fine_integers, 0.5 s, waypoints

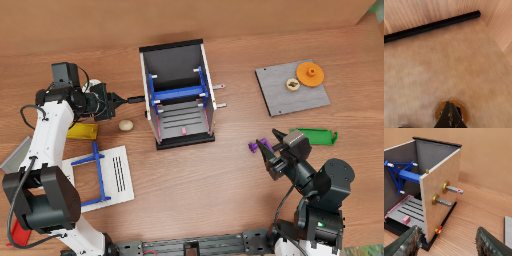R 247 -209 280, 86 45 -23, 47 -88 5, 42. L 437 175 163, 30 -62 -72, 94 7 34, 0. Camera 54 -9 947, 34 -2 -94, -9 -100 -1
24701,-20921,28043,-22020,-5920,-17531,4164,43704,17515,16295,17377,16484,-2883,0

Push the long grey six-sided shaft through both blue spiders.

24711,-20937,28033,-22012,-5937,-17554,4176,43829,17303,16580,17300,16476,-2903,0
